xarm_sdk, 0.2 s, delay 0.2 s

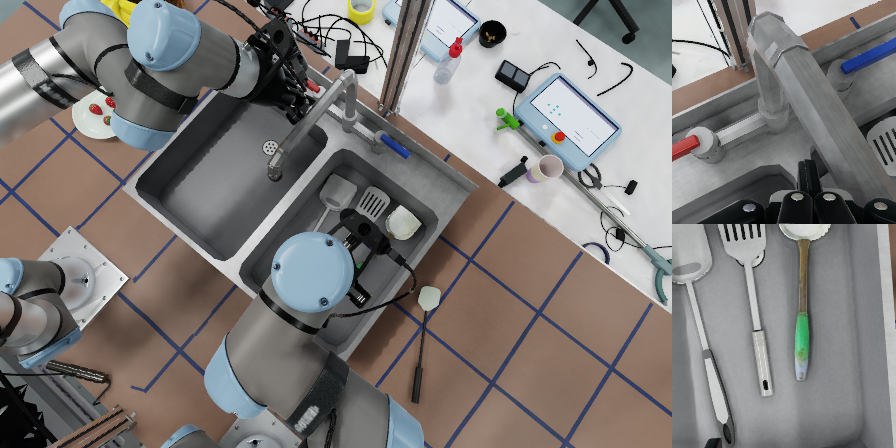R 507 -215 351, 7 -4 -100, -4 -100 4, 89. L 727 39 381, 49 -24 -84, -44 -90 0, 0. Camera 492 -229 976, 13 12 -98, 64 -77 -1
right.set_servo_cartesian([507.0, -214.8, 350.9, 178.0, -4.1, -2.2])
right.set_gripper_position(850)
left.set_servo_cartesian([727.3, 38.9, 381.2, 179.9, -32.9, -26.0])
left.set_gripper_position(1)

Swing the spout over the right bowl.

left.set_servo_cartesian([724.8, 9.1, 379.6, 180.0, -32.9, -29.7])
left.set_gripper_position(3)
